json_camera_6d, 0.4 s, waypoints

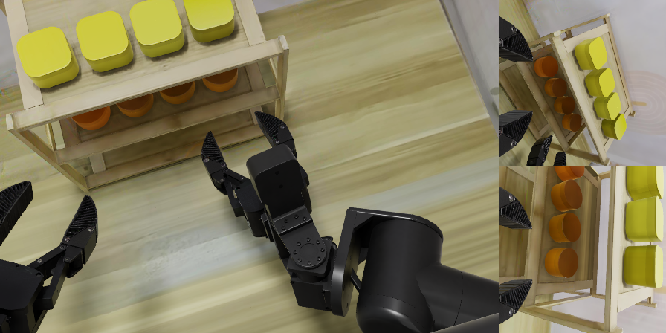R -18 -47 830, -35 -67 66, 91 -40 9, 62. L -210 38 672, 19 -65 74, 97 22 -5, 60. Camera 979, 0 -22 -98
{"right": {"position": [-0.018, -0.047, 0.830], "rotation": [-0.204, -0.630, -0.750, 0.913, -0.399, 0.087], "gripper": 0.062}, "left": {"position": [-0.210, 0.038, 0.672], "rotation": [0.132, -0.730, -0.671, 0.973, 0.224, -0.052], "gripper": 0.060}}

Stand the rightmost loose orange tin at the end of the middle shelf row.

{"right": {"position": [0.052, -0.032, 0.869], "rotation": [-0.209, -0.712, -0.670, 0.936, -0.345, 0.075], "gripper": 0.085}, "left": {"position": [-0.210, 0.038, 0.671], "rotation": [0.133, -0.730, -0.670, 0.973, 0.225, -0.053], "gripper": 0.059}}
